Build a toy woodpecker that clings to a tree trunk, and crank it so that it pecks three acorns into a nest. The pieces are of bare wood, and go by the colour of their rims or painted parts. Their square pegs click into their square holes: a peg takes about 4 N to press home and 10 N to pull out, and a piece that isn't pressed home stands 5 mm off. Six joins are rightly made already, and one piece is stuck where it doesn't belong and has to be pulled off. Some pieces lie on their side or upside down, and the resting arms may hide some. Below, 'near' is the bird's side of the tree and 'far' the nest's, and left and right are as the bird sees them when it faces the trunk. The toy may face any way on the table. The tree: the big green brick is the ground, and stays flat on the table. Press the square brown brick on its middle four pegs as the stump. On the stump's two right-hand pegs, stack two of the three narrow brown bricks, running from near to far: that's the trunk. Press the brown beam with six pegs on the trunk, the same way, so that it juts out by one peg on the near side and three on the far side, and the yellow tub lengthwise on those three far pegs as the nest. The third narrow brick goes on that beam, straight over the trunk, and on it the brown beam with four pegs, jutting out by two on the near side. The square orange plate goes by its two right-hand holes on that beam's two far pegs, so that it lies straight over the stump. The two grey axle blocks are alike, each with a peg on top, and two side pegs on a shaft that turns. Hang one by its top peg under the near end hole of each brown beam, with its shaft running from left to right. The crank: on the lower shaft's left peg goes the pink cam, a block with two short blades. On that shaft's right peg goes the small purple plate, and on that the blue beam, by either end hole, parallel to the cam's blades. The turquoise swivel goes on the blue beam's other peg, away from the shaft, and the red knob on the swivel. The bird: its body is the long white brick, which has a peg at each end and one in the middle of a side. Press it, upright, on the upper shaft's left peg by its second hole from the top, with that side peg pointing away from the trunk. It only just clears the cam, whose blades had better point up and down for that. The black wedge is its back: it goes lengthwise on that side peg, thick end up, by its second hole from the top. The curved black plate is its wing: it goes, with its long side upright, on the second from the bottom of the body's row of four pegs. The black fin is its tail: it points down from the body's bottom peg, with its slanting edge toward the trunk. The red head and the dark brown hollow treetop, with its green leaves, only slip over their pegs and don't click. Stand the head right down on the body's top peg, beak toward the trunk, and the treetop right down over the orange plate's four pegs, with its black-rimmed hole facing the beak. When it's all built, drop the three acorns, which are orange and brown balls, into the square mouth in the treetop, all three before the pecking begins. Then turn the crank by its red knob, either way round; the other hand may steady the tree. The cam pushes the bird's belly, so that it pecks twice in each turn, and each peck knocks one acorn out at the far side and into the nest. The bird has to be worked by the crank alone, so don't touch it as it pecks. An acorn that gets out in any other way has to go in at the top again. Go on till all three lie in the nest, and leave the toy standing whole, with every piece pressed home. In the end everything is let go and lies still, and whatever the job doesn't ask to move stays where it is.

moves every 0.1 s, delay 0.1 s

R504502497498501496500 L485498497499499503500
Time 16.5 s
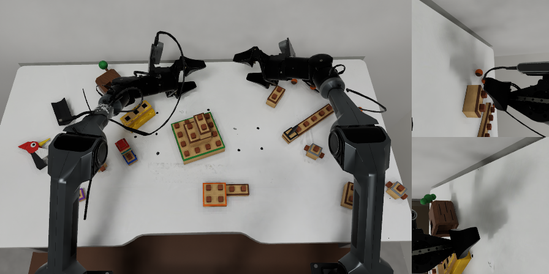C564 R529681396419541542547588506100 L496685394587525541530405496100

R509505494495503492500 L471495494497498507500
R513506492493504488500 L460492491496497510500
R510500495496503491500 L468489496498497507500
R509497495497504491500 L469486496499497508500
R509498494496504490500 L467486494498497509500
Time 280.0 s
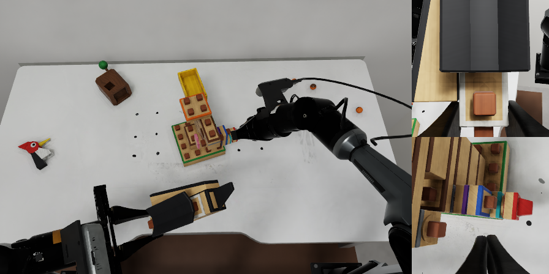C564 R524666336453581535585530544000 L483631274589534531528513405031

R490516502503502494500 L500496510487493494490
R489513500503502495500 L500496511488493494490
R491511500502502496500 L500496509491495495490
R493509500 L501497508491495496490
R493507499 L501498507490496496490
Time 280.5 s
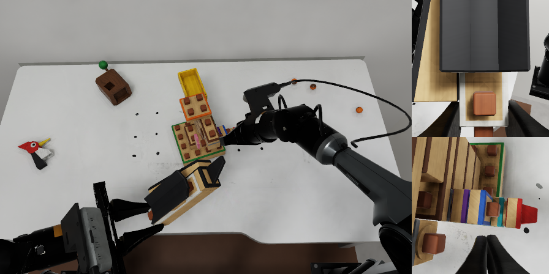C564 R520669336460583539587522544000 L483631278588533533536497407031

R492506498 L501498507489495496490
R491505499 L500498508490495496490
R493504500 L500497507492496496490
R496503501 L500497506495497497490
R497502503 L501497503497499498490
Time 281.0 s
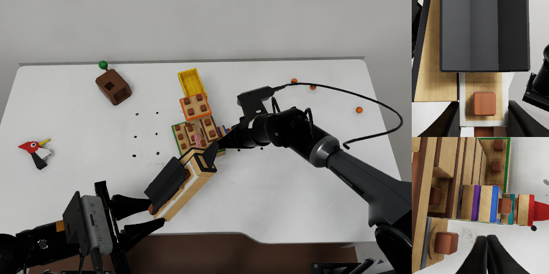C564 R518671334461583539588521544000 L483631280588534533540484410031

R498501503 L501497501
R498501503 L501497501
R499501503 L501497501
R499501503 L501497501
R499500502 L500497500
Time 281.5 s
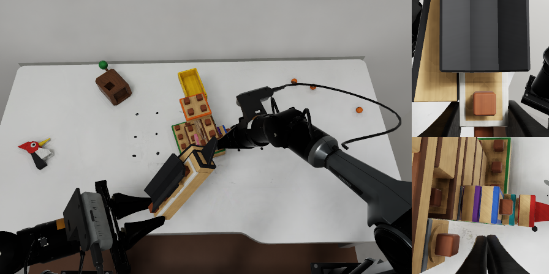C564 R517671335461583539588521543000 L483631280588534533541481411031

L500497500
hold
L500501503494497497490
L500503507487494495490
L500505510481492493490
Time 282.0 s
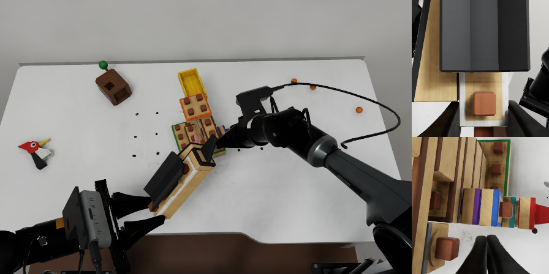C564 R517671335461583540588521543000 L483630280589533533541478412031

L500506513479491492490
L499507513478490492490
L499507513478490492490
L499509513478490493490
L499509513478490493490
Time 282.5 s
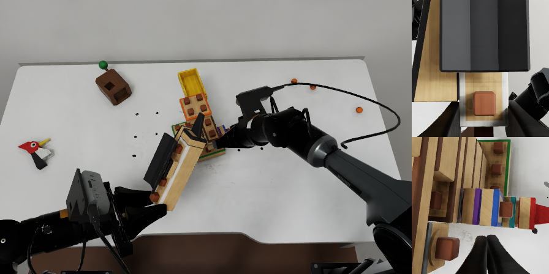C564 R517671335461583540588521543000 L483632284589533533546449427031

L499509512479490493490
L499509512479491492490
L499510512479491492490
L499510511478491492490
L500510510478491492490
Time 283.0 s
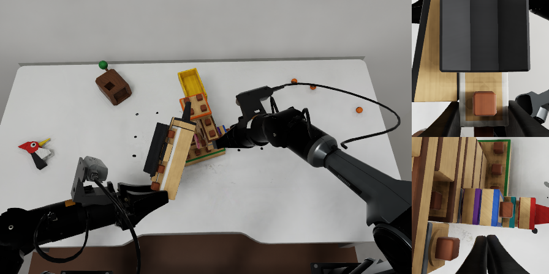C564 R517671335461583540588521543000 L483634289588532534546425452031

L499510510478491493490
L499510510479491493490
L499510510479491493490
L499509510479491492490
L499510511479491492490
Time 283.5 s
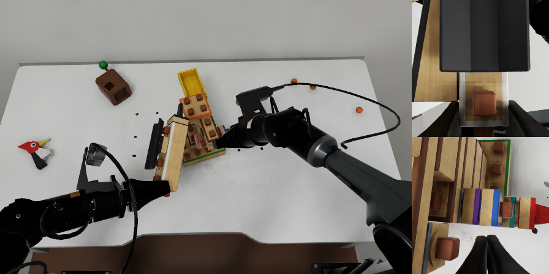C564 R517671335461583540588521543000 L484636293588533534540410482031

L499510510479491493490
L499510510479492493490
L500510510479492493490
L500510510479492493490
L500509510479491493490
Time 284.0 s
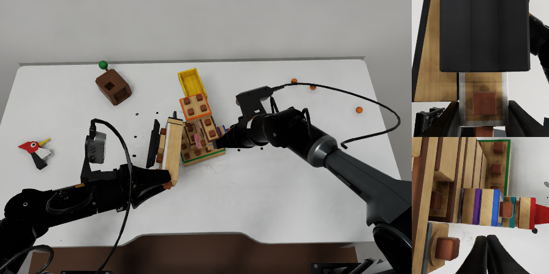C564 R517671335461583540588521543000 L484640297588533534529406515031

L500509509480491493490
L500508509480491493490
L500508509480492492490
L500509509479492492490
L500509509480492493490
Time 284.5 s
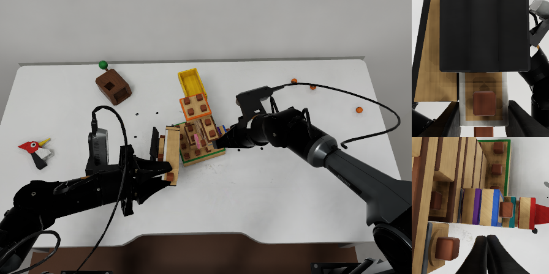C564 R517671335461583540588521543000 L484643301587533535515413546031

L501509509479492493490
L501508509480492493490
L501507510480492493490
L501507510480492492490
L501507510480492492490
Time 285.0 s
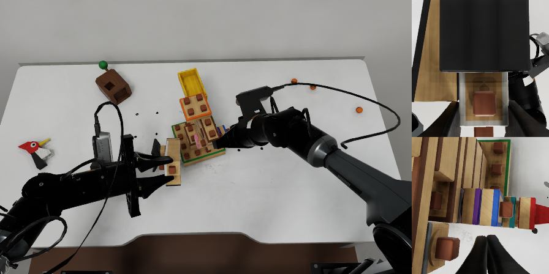C564 R517671335461583540588521543000 L485647305587534535499430571031

L501507510480492493490
L501507510480492493490
L501507511480492493490
L502508511480492493490
L502508511480492493490
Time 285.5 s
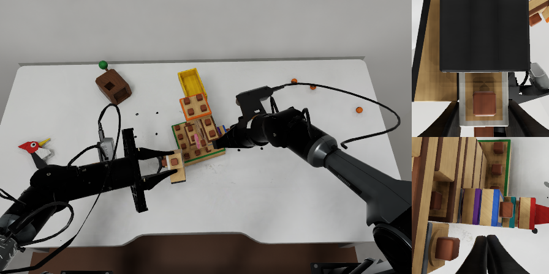C564 R517671335461583540588521543000 L485650309587535536482455587031

L502509511479492493490
L503509510479492492490
L505511513480493493490
L506513516480494494490
L508516519485497497490
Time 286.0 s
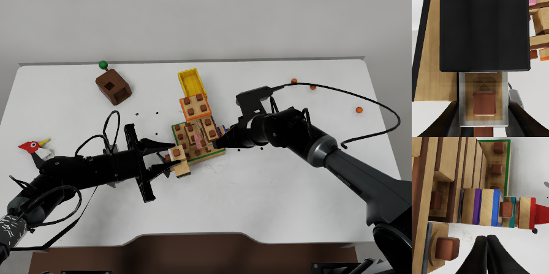C564 R517671335461583540588521543000 L486654314586536536468484593031

L509516518489500499490
L509513513494501500490
L509510509497502501490
L510508506498503501490
L509506505498504500490
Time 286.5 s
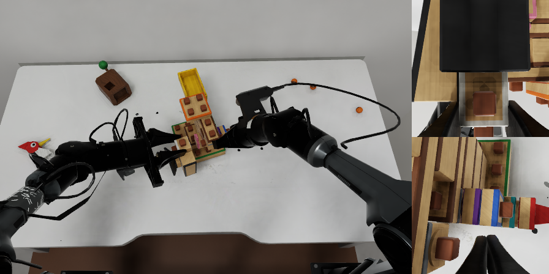C564 R517671335461583540588521543000 L489659322585540534465497594031

L508505503498503500490
L509503500499503500490
L510501498
L511500498
L511499499
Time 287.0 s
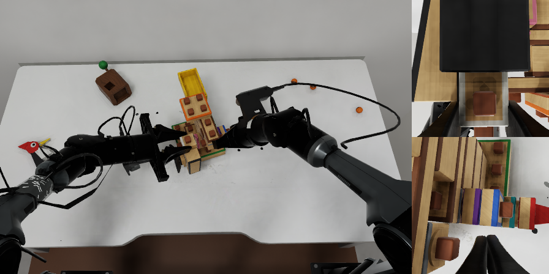C564 R517671335461583540588521543000 L492662325586541531467499594031

L509499498
L506500497
L504500496
L503500496
L503499496
